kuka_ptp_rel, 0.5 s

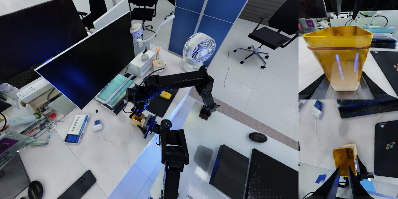R joints 43 123 123 -70 0 47, 357 37 144, 22 22 -95, -3 -97 -23, 19. L joints -58 127 44 71 -65 -12, 343 42 38, 98 12 -15, 13 -99 0, 58. Camera 153 222 735, 29 -44 -85, -83 -55 0

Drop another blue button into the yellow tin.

R: PTP_REL {A1 -3.42, A2 -0.18, A3 0.96, A4 -3.52, A5 -1.28, A6 -3.22}
R: GRIP(18.6)
L: PTP_REL {A1 0.00, A2 -0.06, A3 0.00, A4 -0.08, A5 -0.03, A6 -0.31}
L: GRIP(17.6)
